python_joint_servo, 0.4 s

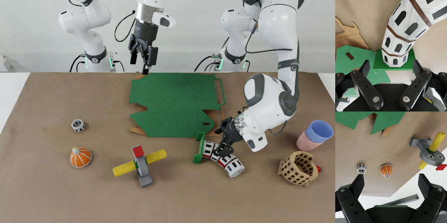R joints 22 -12 18 -115 -23 111 -72, 454 -113 310, 39 -23 -89, 81 54 22, 88. L joints -6 27 -12 -94 -22 117 -78, 634 180 86, -12 -40 -91, 97 -25 -2, 87. Camera 1045 -31 878, -58 3 -81, 2 100 2
right.servo_j([0.389, -0.212, 0.322, -2.004, -0.402, 1.929, -1.258])
right.gripper.move(0.088)
left.servo_j([-0.102, 0.475, -0.209, -1.639, -0.378, 2.045, -1.365])
left.gripper.move(0.087)

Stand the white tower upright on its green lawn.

right.servo_j([0.480, -0.138, 0.423, -1.982, -0.621, 1.916, -1.656])
left.servo_j([-0.104, 0.479, -0.210, -1.627, -0.398, 2.050, -1.382])
